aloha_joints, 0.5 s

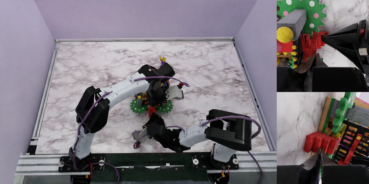R joints 73 97 26 32 36 -68, 220 -29 33, 75 42 -51, 41 30 86, 0. L joints -53 116 100 -60 12 35, 248 -34 97, -3 -32 -95, -100 -2 3, 0. Camera -166 52 944, 50 -1 -87, -1 -100 0
[-0.922, 2.017, 1.751, -1.054, 0.212, 0.618, 0.00, 1.268, 1.691, 0.452, 0.565, 0.634, -1.184, 0.00]

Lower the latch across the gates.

[-0.916, 2.005, 1.840, -1.132, 0.186, 0.625, 0.00, 1.241, 1.698, 0.475, 0.597, 0.654, -1.183, 0.00]
